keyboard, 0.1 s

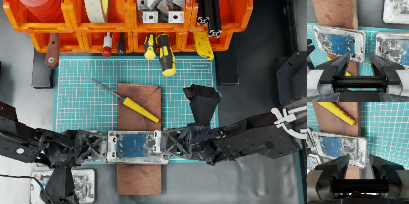R 62 628 11, -40 92 2, 91 40 -3, 38. L -103 629 3, 43 90 -2, -90 43 2, 38. Camera 689, 3 98 18, 100 -3 0

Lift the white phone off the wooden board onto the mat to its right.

R> f4 s1 L> d1 f5 s1
